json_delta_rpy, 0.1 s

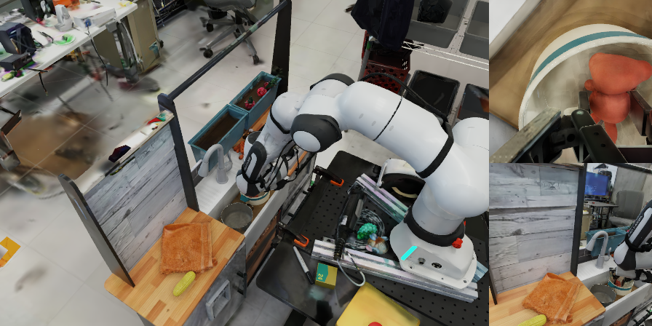R 592 -71 48, 10 -8 -99, 66 75 0, 40. Camera 88 700 1267, 38 -54 -75, -82 -57 0

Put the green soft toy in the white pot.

{"arm": {"position": {"x": 0.3, "y": 0.8, "z": 0.5}}}
